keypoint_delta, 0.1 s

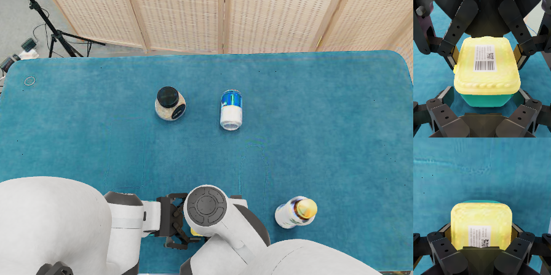R -15 837 68, 0 100 0, 3 0 -100, 69. L -48 858 71, 80 60 1, 1 0 -100, 85. Camera 884, -3 94 35, 100 3 0

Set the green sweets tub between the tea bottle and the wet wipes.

R500500500501500461499500539 L499498497500500496500500505
